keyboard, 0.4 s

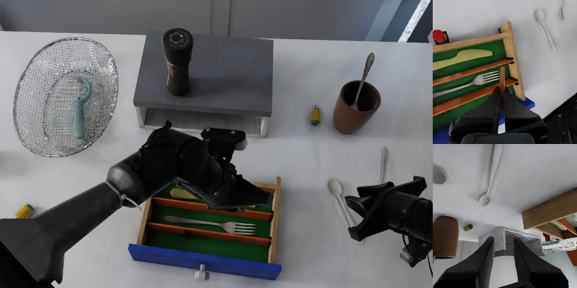R 273 743 304, -43 73 52, -80 -5 -59, 25. L 59 726 286, 43 90 4, 85 -39 -35, 4. Camera 861, 2 87 48, 100 -3 0

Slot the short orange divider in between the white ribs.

R> d18 f21 w4 k10 e11 j2 x1 L> a48 f9 s17 k1 q6 j13 x4
